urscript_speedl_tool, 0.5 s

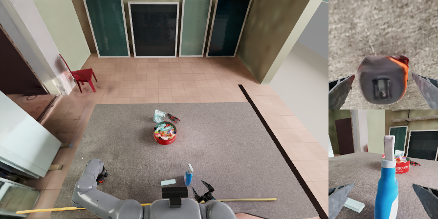R 249 1134 346, -53 9 84, 85 0 53, 82. L -523 1296 444, -14 99 2, -12 0 -99, 82. Camera 1326, 1 72 69, 100 -1 0

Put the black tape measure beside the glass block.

speedl(in_tool([0.000, 0.000, 0.000, 0.00, 0.00, 0.00]), a=5) # right
rq_move(0) # right
speedl(in_tool([0.000, 0.000, 0.014, 0.00, 0.00, 0.00]), a=5) # left
rq_move(1) # left
